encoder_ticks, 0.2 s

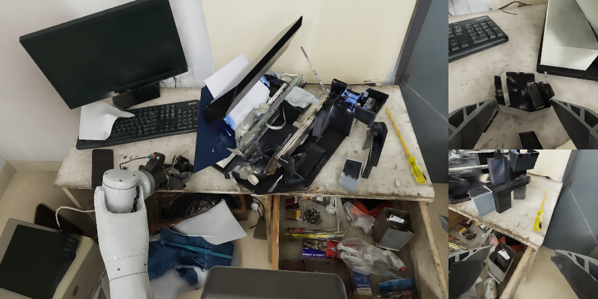R joints -111 -66 137 -115 -2 36 69, 362 -401 121, 75 31 -58, 41 -91 4, 79. L joints 83 -75 -109 -94 24 42 -59, 509 307 36, 69 -29 -66, -39 -92 0, 67. Camera -2 -9 863, 57 18 -80, 11 -98 -14
785,1292,3605,744,2027,2457,2836,79,2989,1194,809,979,2325,2525,1372,67

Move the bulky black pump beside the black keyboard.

785,1292,3605,744,2027,2457,2836,79,2932,1245,788,1046,2311,2511,1348,41
